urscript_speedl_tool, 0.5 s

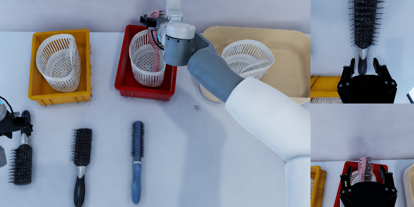R 23 677 591, -15 60 78, 99 14 8, 72. L -372 803 284, 1 100 1, -99 1 -16, 46. Camera 852, 2 90 43, 100 -2 0

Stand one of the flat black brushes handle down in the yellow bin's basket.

speedl(in_tool([0.002, -0.002, -0.121, 0.02, 0.02, 0.01]), a=5) # right
rq_move(0) # right
speedl(in_tool([0.001, 0.001, 0.048, 0.00, 0.00, 0.00]), a=5) # left
rq_move(93) # left
